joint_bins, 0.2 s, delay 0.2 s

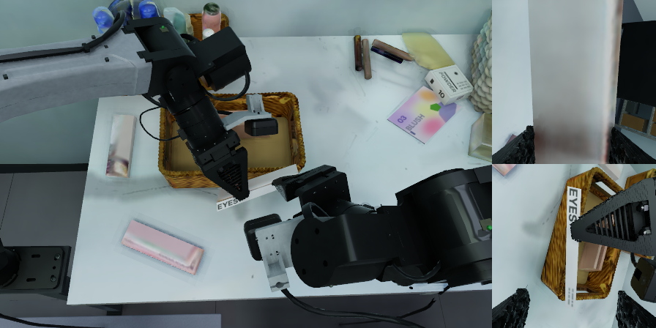R joints 99 80 74 -57 35 -25, 43 -68 225, 50 46 -73, 72 25 65, 62. L joints -59 112 93 -63 50 0, 92 -4 158, -61 -46 -64, -61 -24 75, 49. Camera -120 5 716, 41 -4 -91, -2 -100 3

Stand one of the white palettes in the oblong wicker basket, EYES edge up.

121 127 118 148 122 118 168 128 128 128 128 128 128 116
